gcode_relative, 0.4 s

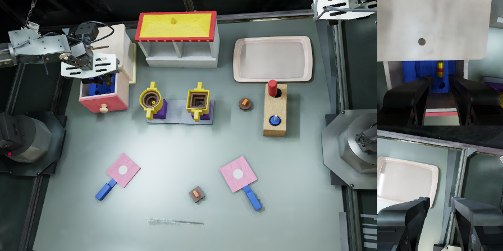R 244 -377 222, 42 7 -90, 16 -99 0, 26. L 167 223 96, 18 1 -98, 9 -100 1, 22. Camera -241 -192 854, 33 20 -92, 7 -98 -18

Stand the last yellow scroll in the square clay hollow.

T1 G91 G1 X0.0 Y0.0 Z0.0 A0.0 B0.0 C0.0 S26.2
T2 G91 G1 X0.1 Y-0.2 Z-8.6 A0.0 B0.0 C0.0 S22.6
